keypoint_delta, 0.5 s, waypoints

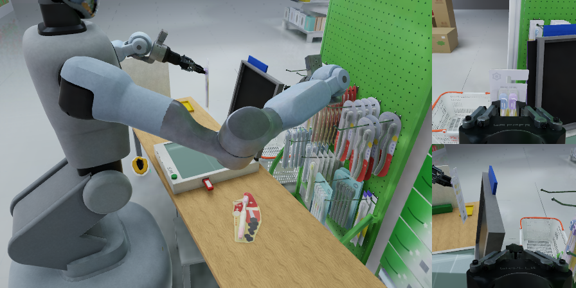R 250 471 1065, -20 50 84, 97 0 23, 0. L -48 489 1349, 89 44 14, 15 1 -99, 26. Camera 1229, 0 54 84, 100 0 0

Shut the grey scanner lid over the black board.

R415486461496500500505500502 L500500500496500525504500475
